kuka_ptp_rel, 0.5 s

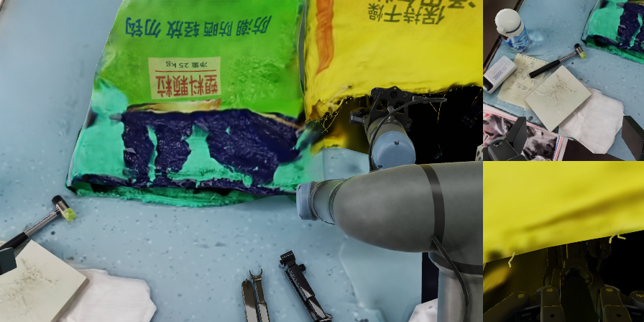R joints -102 -134 -107 23 81 8, 703 -533 62, 73 -30 -61, -41 -91 -4, 28. L joints -46 -53 -111 -84 69 41, 378 267 435, 50 0 -86, -2 -100 -1, 87. Camera -9 -7 1196, 50 -14 -85, -27 -96 0

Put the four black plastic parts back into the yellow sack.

R: PTP_REL {A1 -0.30, A2 -1.40, A3 2.40, A4 -1.06, A5 0.27, A6 -0.18}
R: GRIP(0.0)
